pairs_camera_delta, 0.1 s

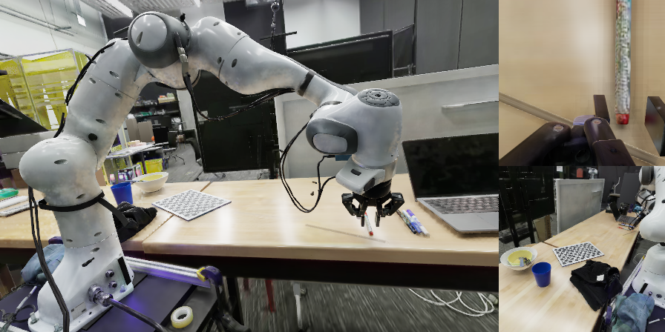R 312 143 656, 22 78 58, 95 -5 -30, 30. Camera 367, -12 -96 -23

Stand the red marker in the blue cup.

position x=+9 y=+11 z=+15 rotation rx=+1.0 ry=+0.5 rz=-0.7 grip=-1
